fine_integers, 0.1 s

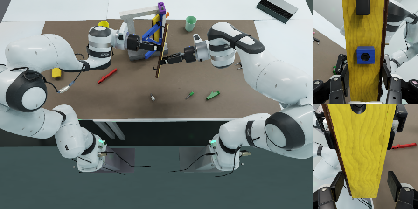R 331 -25 292, -7 96 -27, 72 -14 -68, 69. L 369 -24 340, -22 -97 -4, -72 14 68, 57. Camera -226 3 1034, 40 0 -92, -1 -100 0
33071,-2549,29194,-17015,-7801,-4912,6870,36862,-2353,33995,14153,-8171,4574,5731

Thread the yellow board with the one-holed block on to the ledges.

33038,-6372,30463,-16951,-7828,-4922,6894,36862,-2353,33995,14158,-8178,4585,1745
